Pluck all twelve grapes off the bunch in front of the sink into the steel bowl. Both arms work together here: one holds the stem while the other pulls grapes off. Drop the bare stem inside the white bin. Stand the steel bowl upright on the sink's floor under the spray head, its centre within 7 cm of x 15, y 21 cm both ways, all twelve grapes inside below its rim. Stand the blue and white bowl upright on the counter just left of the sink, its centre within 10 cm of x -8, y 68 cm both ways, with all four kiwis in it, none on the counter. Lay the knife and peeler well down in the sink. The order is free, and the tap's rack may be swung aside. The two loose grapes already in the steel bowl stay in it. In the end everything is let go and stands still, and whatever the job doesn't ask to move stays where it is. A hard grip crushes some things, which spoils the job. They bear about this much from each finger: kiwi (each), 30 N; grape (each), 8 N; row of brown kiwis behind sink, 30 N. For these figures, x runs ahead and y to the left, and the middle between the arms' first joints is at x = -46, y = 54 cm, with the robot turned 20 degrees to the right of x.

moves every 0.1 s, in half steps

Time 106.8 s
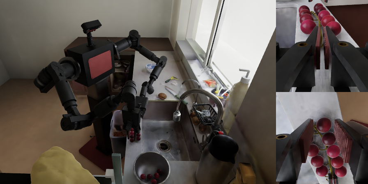C535 R494697411500600501406499533031e432654404 L499702442480528406402500521004e560654594

hold
R501512502
R501522504
R499520503
R498520501500498500495
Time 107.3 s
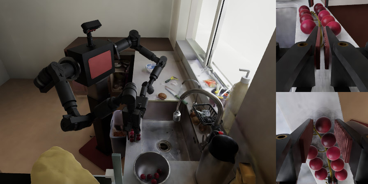C535 R494701412499600501405499533031e431656404 L499702442480528406402500521004e560654594

R500520500500498500495
R500518500
R498510501500500500492
R498504501500500500493
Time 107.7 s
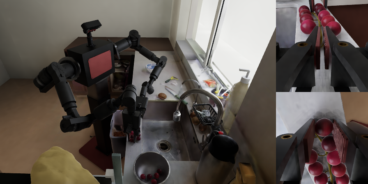C535 R495703412500600501405499532023e430658404 L499702442480528406402500521004e560654594

R493500500498500501495
R486498500
R484498501
R484500501
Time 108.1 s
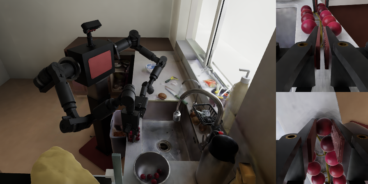C535 R493703412500600500405500532021e429658404 L499702442479528406402500521004e560654594

R488500501
R488490501e491494487
R484480501e492488484
R487484499
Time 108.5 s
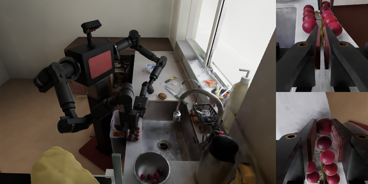C535 R490701412499600500405499532021e428657402 L499702442479528406402500521004e560654594

R496484498
R500478500
R500484500
R500494500
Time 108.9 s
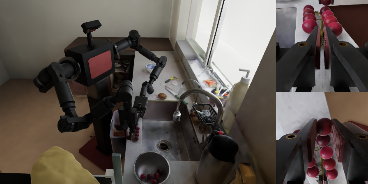C535 R489698412499600500405499531021e429656402 L499702442479528406402500521004e560654594

hold
hold
R523490480498502494500e504494499
R575462429492506481500e517476500
R620430367485512471500e533456502
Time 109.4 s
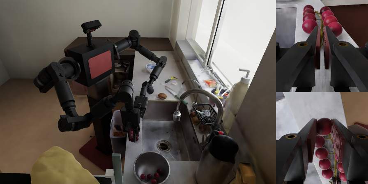C535 R499694403507600496406508533021e431653402 L499702442479528406402500521004e560654594

R623408329481514469500e539444505
R593412335480512475500e534446504
R552440387487510485500e521462503
R519474453495506493500e508484502
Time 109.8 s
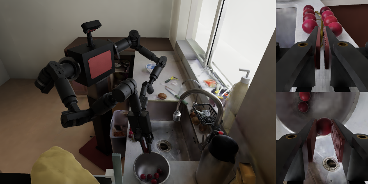C535 R515679375522596484411526537021e437644402 L499702442479528406402500521004e560654594

R503494491
hold
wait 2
R511518488499500498500e498512504
R533560460495502493500e493538512
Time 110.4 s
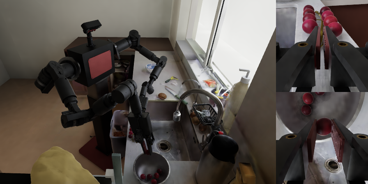C535 R518682372523596483412528537021e437645403 L499702442479528406402500521004e560654594

R542594440493504490500e485560517
R527586450494504492500e484554516
R510544479e491528508
R502512496
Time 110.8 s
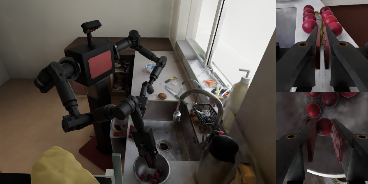C535 R522695365527594480414533538021e434653405 L499702442479528406402500521004e560654594

hold
hold
hold
R500500500500500500513
R500498500498500501513
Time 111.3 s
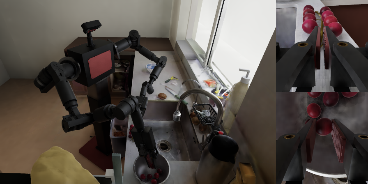C535 R522695365527594479414533538026e434653405 L499702442479528406402500521004e560654594

R500498500500500500511
hold
hold
hold
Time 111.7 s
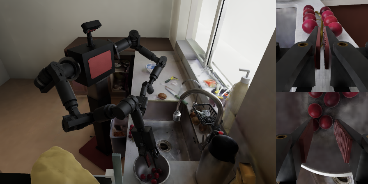C535 R522694364527594479414533538031e435652405 L499702442479528406402500521004e560654594

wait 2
R492474524501490504500e508484497
R474426569505474514500e519452492
R469410575505472514500e522442490
R484444537502486506500e511466495
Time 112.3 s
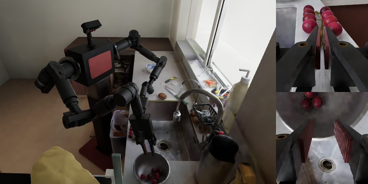C535 R518682376523596485407526526031e438646404 L499702442479528406402500521004e560654594

R496484508
hold
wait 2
R489524551504480509500e501510509
R452572664509440530500e502534528
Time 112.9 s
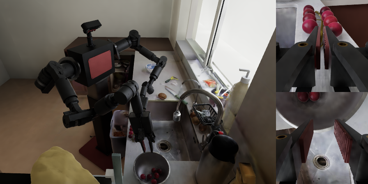C535 R515685384519598490403520514031e438646405 L499702442479528406402500521004e560654594

R406600738514410546500e501552540
R402580697513422540500e500546536
R449536588505466518500e501522519
R489508520501492504500
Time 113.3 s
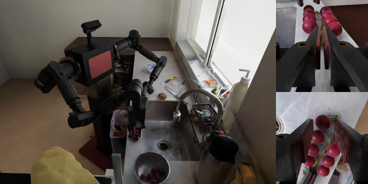C535 R501698415499600500404499474031e438654411 L499702442479528406402500521004e560654594

hold
hold
hold
hold
R501512497
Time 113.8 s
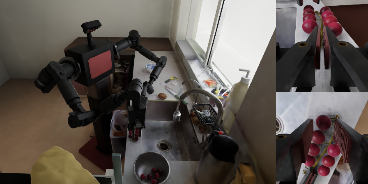C535 R501698415499600500404499474031e438654411 L499702442479528406402500521004e560654594

R502524496
R501522497
R500520500500498500495
R500520500500498500495
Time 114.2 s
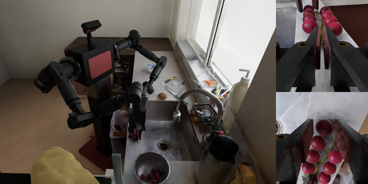C535 R501702414499600500404499473030e437655410 L499702442479528406402500521004e560654594

R498518501
R498510501500500500492
R501504502500500500493
R508500502500500500495
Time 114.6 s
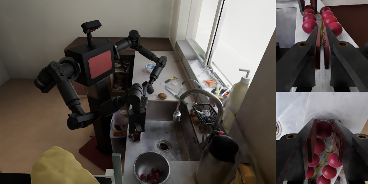C535 R501704414499600500404499473020e436656411 L499702442479528406402499521004e560654594

R513498501
R516498501
R516498501
R511498502
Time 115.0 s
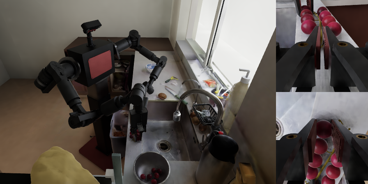C535 R504703414499600500404499473020e438655411 L499702442480528406402499521004e560654594

R513488501
R517480500
R513484501
R506484501
